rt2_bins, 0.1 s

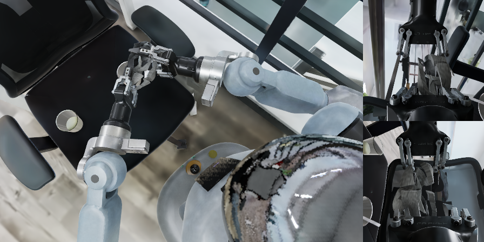R 464 -46 741, 81 58 -14, 17 0 98, 59. L 453 -29 733, 66 -74 -12, -18 0 -98, 31. Camera 138 57 1385, 16 -13 -98, -63 -78 0

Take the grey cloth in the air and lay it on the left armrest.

0 128 122 128 128 128 128 109 128 128 128 128 128 128 192
